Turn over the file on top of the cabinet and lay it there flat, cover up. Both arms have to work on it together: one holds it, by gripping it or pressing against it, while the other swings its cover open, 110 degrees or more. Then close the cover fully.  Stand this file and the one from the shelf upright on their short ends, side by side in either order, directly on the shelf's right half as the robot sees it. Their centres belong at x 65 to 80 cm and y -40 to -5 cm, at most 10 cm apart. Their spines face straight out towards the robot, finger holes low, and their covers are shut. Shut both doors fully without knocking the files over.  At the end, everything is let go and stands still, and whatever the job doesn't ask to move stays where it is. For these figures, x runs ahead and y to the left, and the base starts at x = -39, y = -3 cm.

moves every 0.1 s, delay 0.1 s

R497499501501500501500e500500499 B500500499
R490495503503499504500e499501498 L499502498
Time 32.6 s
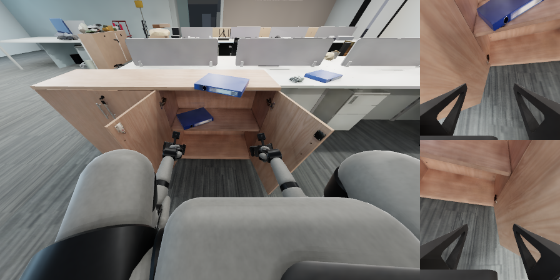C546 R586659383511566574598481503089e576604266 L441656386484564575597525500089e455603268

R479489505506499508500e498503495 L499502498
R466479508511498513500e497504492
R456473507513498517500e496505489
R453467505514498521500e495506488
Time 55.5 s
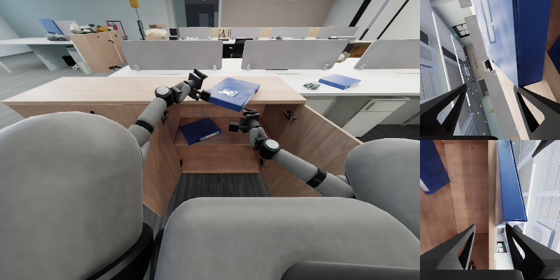C546 R542587384477499597500400499059e602583268 L492562416557521580467594498089e439566295

Re498505497 L506475495501499500500
Re497505497 L509467492502498499500
L514463489503499498500
L514466488502499498500
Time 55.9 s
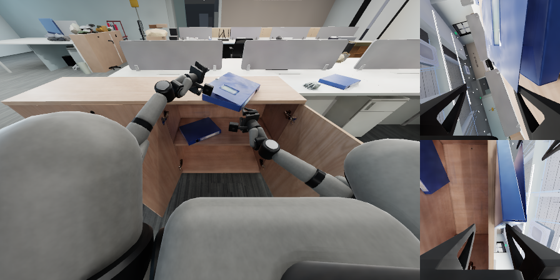C546 R542587385477499597500400499059e601584268 L496550413555518581468595500089e438565295

L512470489502499498500
L512472489
L510477491502500499500
L509479492
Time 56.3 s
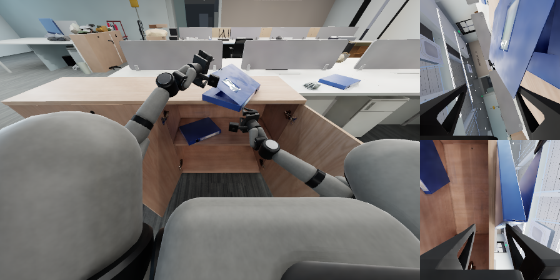C546 R542587385477499597500400499059e601584268 L501540410555515582470595502089e437565295

L507482494502500499500
L506486495
L504490496
L504491497
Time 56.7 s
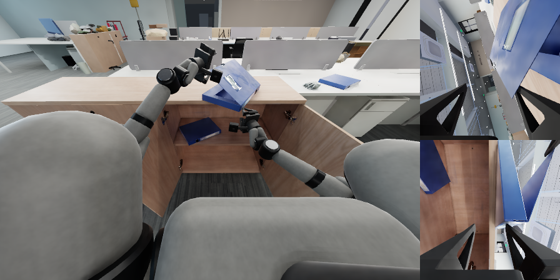C546 R542587384477499597500400499059e601584267 L503536408555513583471596504089e437564295

L504491497501500499500
L505491496
L506491496
L506492496
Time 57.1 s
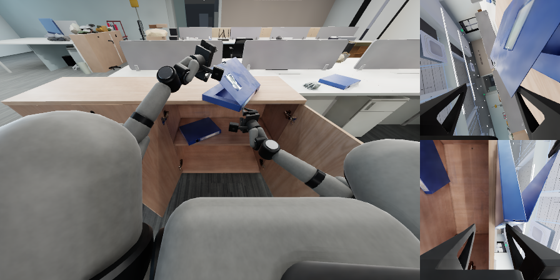C546 R542587385477499597500400499059e601584267 L503533407554512583472596505089e437564295

L505492496
L505493497
L503496498
L502497499
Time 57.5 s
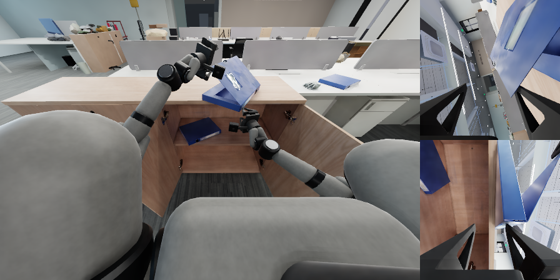C546 R542587384477499597500400499059e601584267 L504532407554512583471596505089e438564295

L502498499
L502498499
L502498499
L501498499
hold
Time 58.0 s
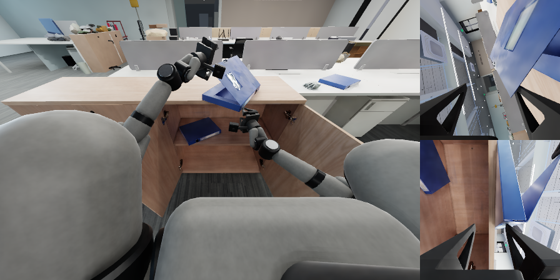C546 R542587384477499597500400499059e602584267 L505531407554512583472596505089e438564296

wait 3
R501496488500501500500
R502492476500503500500
R493489474499506500500
R482493478498508499500
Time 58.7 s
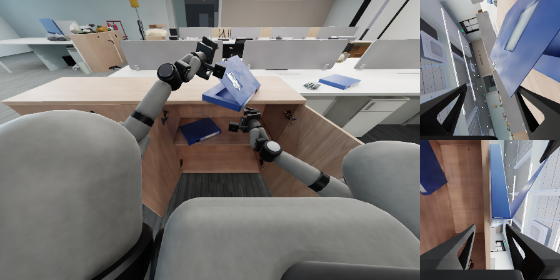C546 R541583378480498598499400498059e602584266 L505531406555512583472596505089e438564296

R476488483499507500500
R473485499501507501500
R472487512501509501500e469506533
R467492517500509501500e462504538
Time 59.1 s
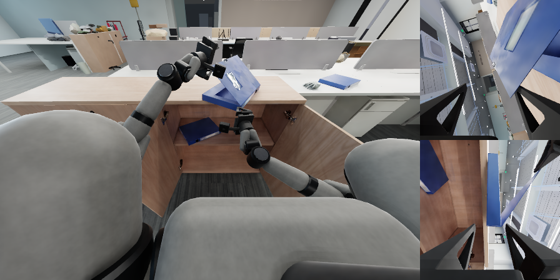C546 R530580375491500600500400500059e595586270 L505531406555512583472596505089e438564296

R479492511501505501500
R484492517501505501500
R484499524500507499500
R478499525500506500500
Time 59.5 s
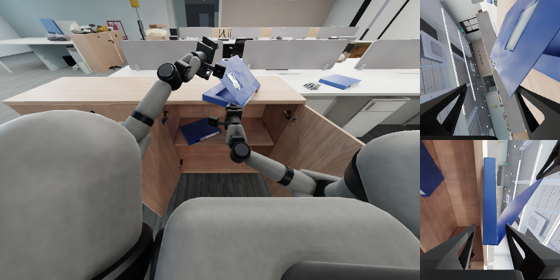C546 R522579383500500600499400500059e584588280 L505531406555512583472596505089e438564296

R483495527
R493498532
R499499532
R498500525
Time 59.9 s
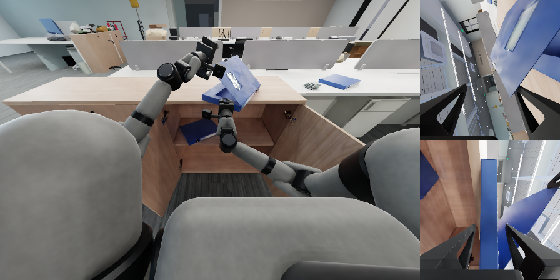C546 R518577394503499600500400499059e574588287 L505531406555512583472596505089e438564296

R497500513500500500460
R500501505500501500460
R501502501500500500460
R500501501500500500466
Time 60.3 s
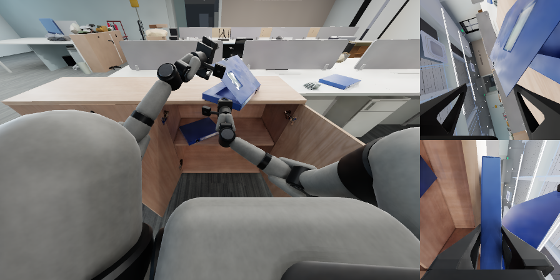C546 R517577397503499600500400499035e572587289 L505531406555512583472596505089e438564296

R500501500500500500466
R501501500500500500466
L507494496502500499500
L514486491503500498500
L523479485503501498500
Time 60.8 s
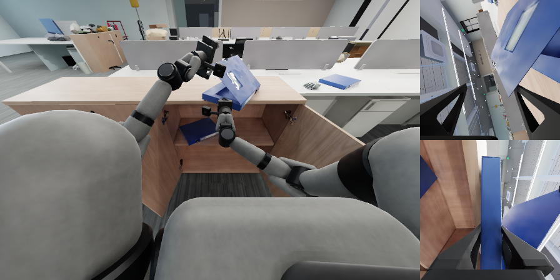C546 R517577397503499600500400499034e572587289 L507528405554509583473596507089e438564296

L527477483503501498500
L525478485503501498500
L526478483504501498500
L527480482504500498500
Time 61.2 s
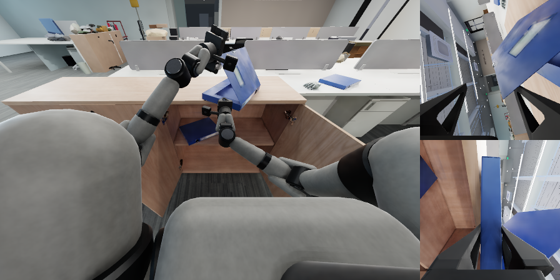C546 R517577397503499600500400499034e572587289 L515521399555505583476597510089e441564297

L528480480504500498500
L529482479504501498500
L529485478504501498500
L530487478504500498500
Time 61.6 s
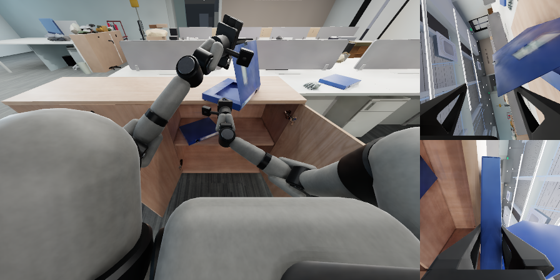C546 R517577397503499600500400499034e572587289 L526514392555500583479597515089e445565299

L531491478503500498500
L531494478503500498500
L530495478503501498500
L530498478503501498500
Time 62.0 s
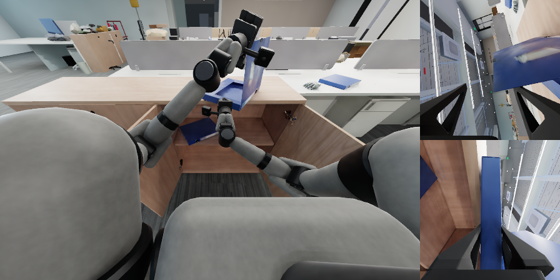C546 R517577397503499600500400499034e572587289 L538513383555495583481596519089e450566300

L530501478
L530502478502500499500
L526503481
L521504485
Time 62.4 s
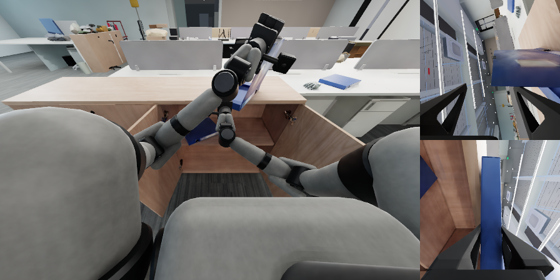C546 R517577397503499600500400499034e572587289 L549514375555492583482596521089e455567301

L517504488
L514503491
L511502493
L507502496
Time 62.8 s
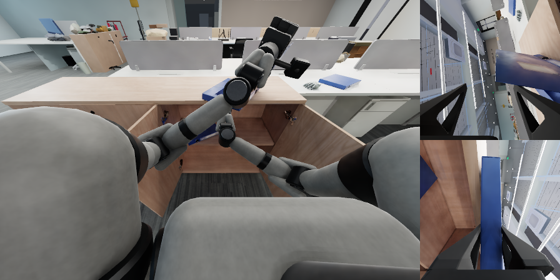C546 R517577397503499600500400499034e572587289 L555516371556492583483596521089e458568302

L505502497
L506502497
L507503496
L507503496
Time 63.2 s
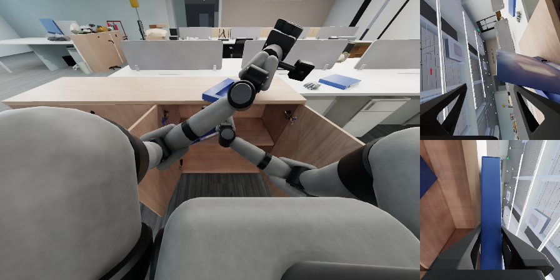C546 R517577397503499600500400499034e572587289 L557517369556492583483596521089e459568302

L506502496
L505502497
L503501499
hold
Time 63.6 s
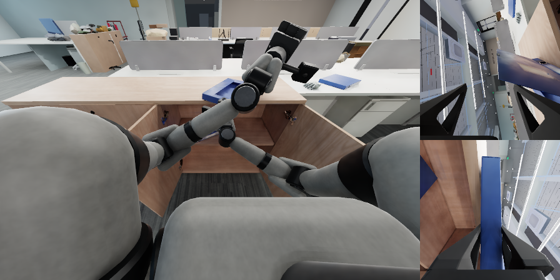C546 R517577397503499600500400499034e572587289 L559517368556492583483596521089e460568302

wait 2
L492499491
L484498481
L492502471499500500500
L505512472
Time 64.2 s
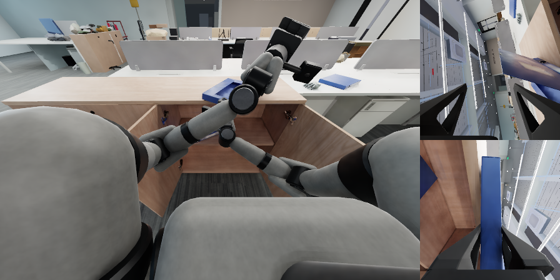C546 R517577397503499600500400499034e572587289 L556515361555490583484596522089e458568301

L510514477498500502500
L516506497497500502500
L525502512496500502500
L527502516496500502500
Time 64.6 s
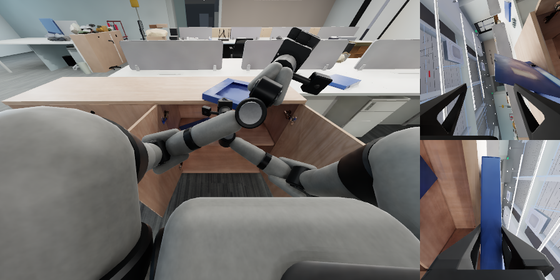C546 R517577397503499600500400499034e572587289 L564521358556497583480596517089e460568302

L506494520497500501500
L487487525497500500500
L479486528497500499500
L477492524497500500500
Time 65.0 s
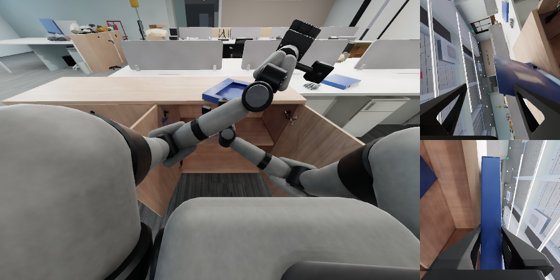C546 R517577397503499600500400499034e572587289 L563517367556501583480597512089e463565304

L472491523498500500500
L468490522498500499500
L478494514
L479496513499500500500
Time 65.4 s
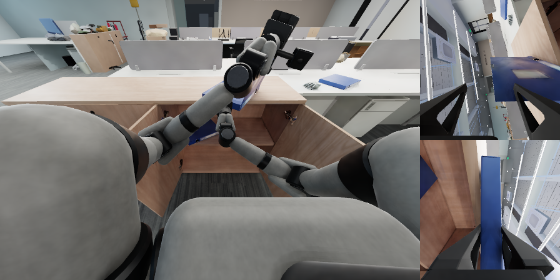C546 R517577397503499600500400499034e572587289 L552513376555503584480598509089e459564304

L475498517497500500500
L464496524497499499500
L477500516
L478504515497500500500
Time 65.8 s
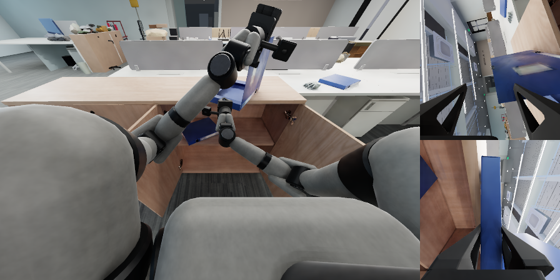C546 R517577397503499600500400499034e572587289 L543511382555506583481598506089e454564303

L474506519496500501500
L464506526496498501500
L475508518497499501500
L478510516496500500500
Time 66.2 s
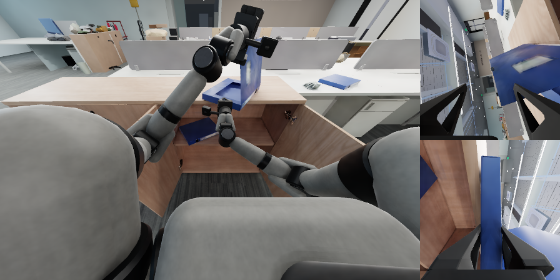C546 R517577397503499600500400499034e572587289 L534513389555511583480598501089e450563302

L476513518495500500500
L467516525494498500500
L477513517496499500500
L481513514496499501500
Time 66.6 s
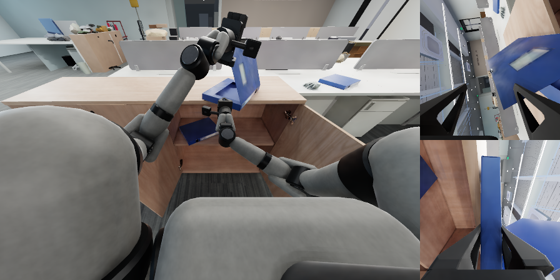C546 R517577397503499600500400499034e572587289 L525517395554516582480598494089e448563301

L483514514496500501500
L479515516495499501500
L483512513496499501500
L487508509497500501500
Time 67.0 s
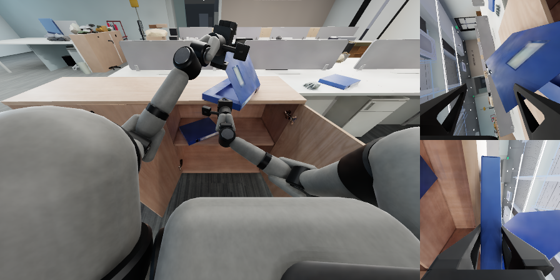C546 R517577397503499600500400499034e572587289 L520522400554521581479597488089e446562301

L491506506
L492505505
L493504504499500500500
L491506506
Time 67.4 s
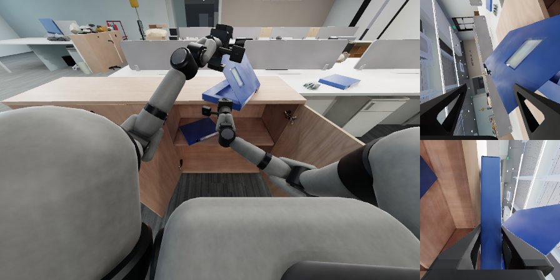C546 R517577397503499600500400499034e572587289 L518525402554524581478597486089e445562301

L491506505498499500500
L491506505
L491504505499500500500
L492504505
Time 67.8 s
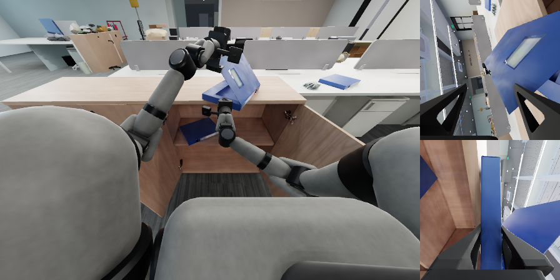C546 R517577397503499600500400499034e572587289 L516526404554526580478596484089e445562301

L495502503
L497500500
L497499500
L497499500
